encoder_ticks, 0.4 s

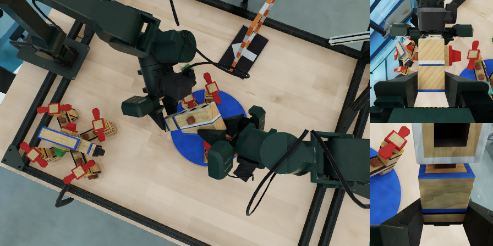R joints 6 97 69 -27 45 -1, 94 -48 196, 68 47 -57, 73 -35 58, 31. L joints 19 79 62 -14 16 -128, 83 44 266, -1 -87 -50, -74 35 -58, 31. Camera 158 31 766, -14 -7 -99, -38 93 -1
2115,3147,2838,1746,2563,2033,31,2263,2949,2748,1893,2229,588,31

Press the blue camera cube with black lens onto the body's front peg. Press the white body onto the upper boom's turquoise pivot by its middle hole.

2116,3150,2856,1730,2559,2033,21,2267,2947,2737,1908,2238,590,21
